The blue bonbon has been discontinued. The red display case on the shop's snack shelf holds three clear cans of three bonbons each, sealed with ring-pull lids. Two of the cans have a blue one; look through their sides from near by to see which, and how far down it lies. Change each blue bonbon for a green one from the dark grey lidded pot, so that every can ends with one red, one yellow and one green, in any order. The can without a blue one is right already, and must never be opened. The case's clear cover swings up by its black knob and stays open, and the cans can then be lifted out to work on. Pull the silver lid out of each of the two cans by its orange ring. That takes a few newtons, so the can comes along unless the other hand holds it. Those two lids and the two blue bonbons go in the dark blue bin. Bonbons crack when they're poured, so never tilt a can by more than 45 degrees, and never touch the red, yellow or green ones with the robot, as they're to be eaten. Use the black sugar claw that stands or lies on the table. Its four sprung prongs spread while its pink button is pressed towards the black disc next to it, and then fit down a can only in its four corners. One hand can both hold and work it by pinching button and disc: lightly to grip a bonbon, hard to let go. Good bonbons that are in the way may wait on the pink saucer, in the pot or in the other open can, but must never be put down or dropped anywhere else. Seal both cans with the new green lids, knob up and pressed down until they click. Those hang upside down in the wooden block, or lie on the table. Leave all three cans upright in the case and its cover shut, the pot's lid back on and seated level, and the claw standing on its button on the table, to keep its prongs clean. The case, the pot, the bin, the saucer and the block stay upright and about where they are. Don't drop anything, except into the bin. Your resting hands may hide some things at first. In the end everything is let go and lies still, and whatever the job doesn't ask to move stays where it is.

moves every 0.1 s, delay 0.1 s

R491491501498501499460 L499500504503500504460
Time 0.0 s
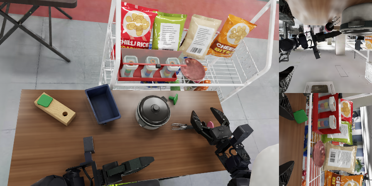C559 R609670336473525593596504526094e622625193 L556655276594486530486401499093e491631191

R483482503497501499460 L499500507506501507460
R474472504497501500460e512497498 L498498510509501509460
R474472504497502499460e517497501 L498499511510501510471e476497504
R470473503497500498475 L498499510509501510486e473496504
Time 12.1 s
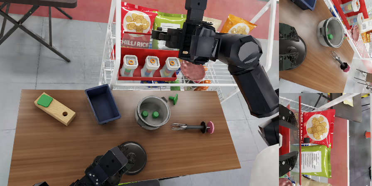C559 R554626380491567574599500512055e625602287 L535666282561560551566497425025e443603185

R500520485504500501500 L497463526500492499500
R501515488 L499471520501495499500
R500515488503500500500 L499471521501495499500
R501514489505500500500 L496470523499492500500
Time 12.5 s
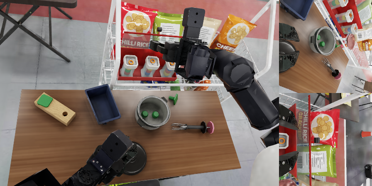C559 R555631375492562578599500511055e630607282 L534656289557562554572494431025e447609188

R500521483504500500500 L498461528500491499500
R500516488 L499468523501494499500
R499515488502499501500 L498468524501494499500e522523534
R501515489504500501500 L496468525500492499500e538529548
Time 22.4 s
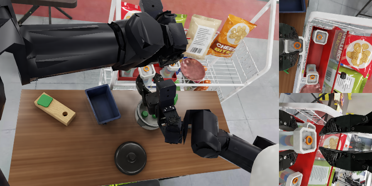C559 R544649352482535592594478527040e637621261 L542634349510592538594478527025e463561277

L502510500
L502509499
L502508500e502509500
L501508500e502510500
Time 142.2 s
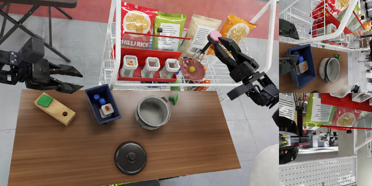C559 R607620380444500583501400500023e675592251 L490655337582552523522507403036e437584246

R512513505
R512514505500502500490
R510511504
R506510502
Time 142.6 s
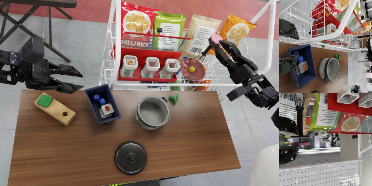C559 R612625382445500584501400500023e674594252 L490655337582552523522507403036e437584246

R504509501
R501509500
R501508500
R501508501
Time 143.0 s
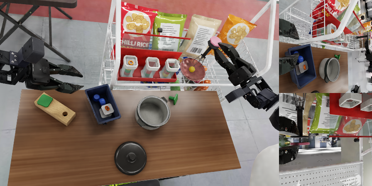C559 R613628382446500584501400500023e673595252 L490655337582552523522507403036e437584246

R502508501
R501506500
R501503500
hold
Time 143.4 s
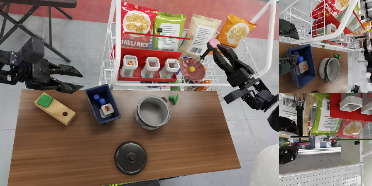C559 R613631382446500584501400500023e672596252 L490655337582552523522507403036e437584246

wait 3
R499502501499500500490
R498504501498500500490
R499510501
R500513500
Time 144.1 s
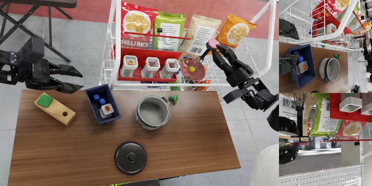C559 R613632383446501584501400502023e671597253 L490655337582552523522507403036e437584246

R500513500
R500510500
R501508500
R501508500
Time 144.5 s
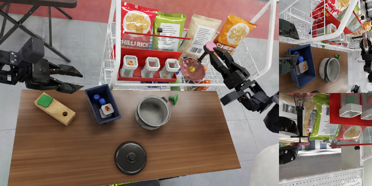C559 R613637383446501584501400502023e670599254 L490655337582552523522507403036e437584246

R501508501
R500508500
R500508500
R500505500
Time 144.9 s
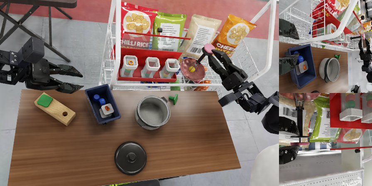C559 R613639383446501584501400502023e669600254 L490655337582552523522507403036e437584246

hold
hold
hold
hold
R500499500500500500514
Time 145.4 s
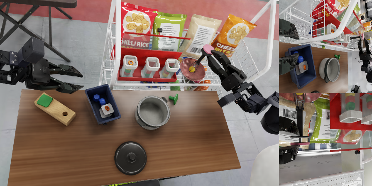C559 R613641383446501584501400502023e668601254 L490655337582552523522507403036e437584246

hold
hold
R500500500500500500494
R500500500500500500490
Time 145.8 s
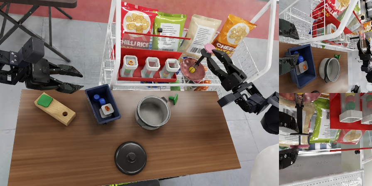C559 R613641383446501584501400502036e668601254 L490655337582552523522507403036e437584246

R500500500500500500491
R500500500500500500495
hold
hold
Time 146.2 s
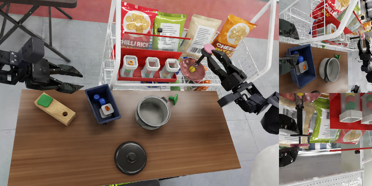C559 R613640383446501584501400502030e668600254 L490655337582552523522507403036e437584246

hold
R500492500500500500507
R500484500
R502473501
R501468500
R488460497500499500500
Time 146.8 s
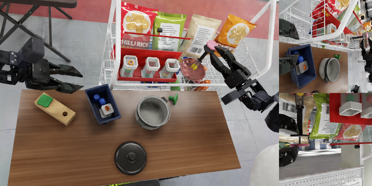C559 R613633383446502584501400502030e671597253 L490655337582552523522507403036e437584246

R475455493
R462455489500497500500
R458459487500495500500
R459466488501496501500
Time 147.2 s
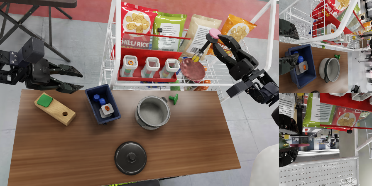C559 R603617380444503583500400503030e675591251 L490655337582552523522507403036e437584246

R463470491501497501500e497506501
R465477491500497501500
R468481491501497501500
R467487491501497500500
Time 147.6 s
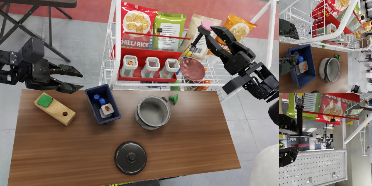C559 R588607377440502580501400503030e674593252 L490655337582552523522507403036e437584246

R465491491
R465496491500497500500
R464500490500496501500
R466505491500497500500
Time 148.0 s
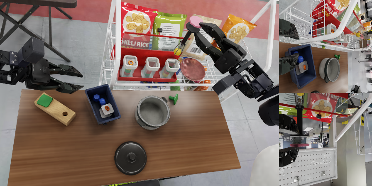C559 R576604374437502578500400502030e671597254 L490655337582552523522507403036e437584246

R467507491500498500500
R479505495
R483505495500498501500
R485506497
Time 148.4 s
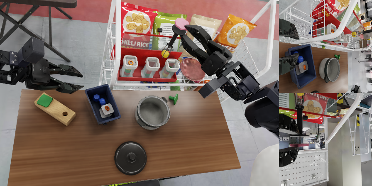C559 R564606370435501576501400502030e665603257 L490655337582552523522507403036e437584246

R483508496
R487506497499499500500
R492507498
R497508500e495507498
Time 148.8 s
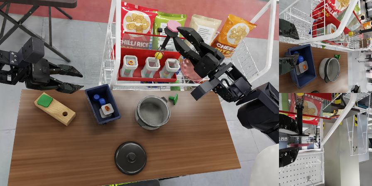C559 R558608369434501575501400503030e662605258 L490655337582552523522507403036e437584246

R498509499e495507497
R499509500
R499508500
R498509499
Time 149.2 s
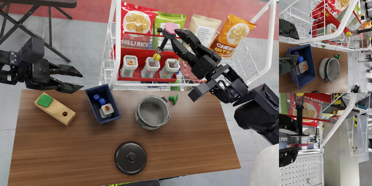C559 R557611369433501575501400503030e661608257 L490655337582552523522507403036e437584246

R498507499
R499504499
hold
hold
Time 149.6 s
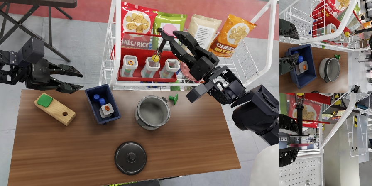C559 R557613369433502575501400503030e660608257 L490655337582552523522507403036e437584246

hold
R500503498501501500500
R501504497502503500500
R500511497
R499517497
R500523500
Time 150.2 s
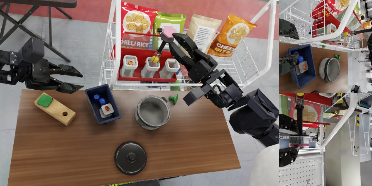C559 R557616368435500576501400500030e659610255 L490655337582552523522507403036e437584246

R500523500
R500520500
R500516500
R500513500
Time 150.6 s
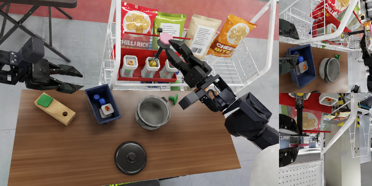C559 R557623368435500576501400501030e658611255 L490655337582552523522507403036e437584246

R500511500
R500509500
R499508499
R499508499
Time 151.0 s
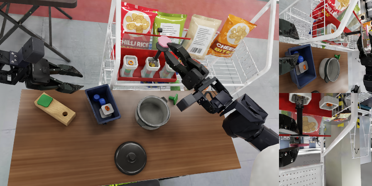C559 R557627368435500576501400501030e657612255 L490655337582552523522507403036e437584246

R499509499
R500507500
R500504500
hold
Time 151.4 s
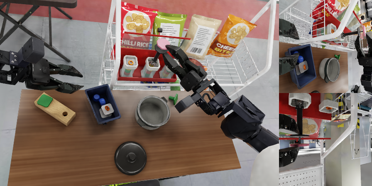C559 R557630368435500576501400501030e656613255 L490655337582552523522507403036e437584246

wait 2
R500500500500500500490 L502496502504503499500
L504492505509505499500
R500487500500500500484 L507489506513507499500
R500474500500500500486 L508486506515508498500
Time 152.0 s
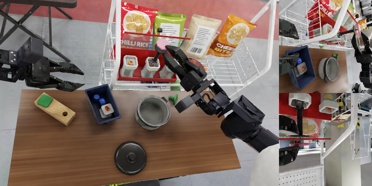C559 R557629368435501576501400501025e657613255 L491653338584549523518516403036e439586247

R501462501501500501489 L508487504514508498500
R501460501501500501490 L507490503512507499500
R501459501501500500490 L507491502511506499500
R498472497494500500490 L509488499514507498500
